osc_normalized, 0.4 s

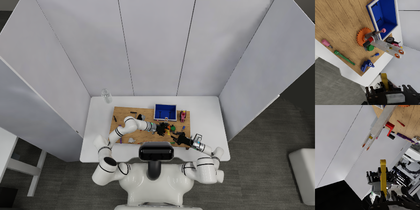R 263 -122 326, 33 91 24, -71 41 -58, 22. L 312 -78 302, 15 -70 -70, 71 -42 57, 14. Camera -162 13 1510, 48 -2 -87, -1 -100 2

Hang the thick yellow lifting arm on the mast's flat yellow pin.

[-0.002, 0.002, 0.007, 0.029, 0.009, -0.013, 0.31, 0.000, -0.002, 0.002, 0.000, 0.000, 0.000, 1.00]
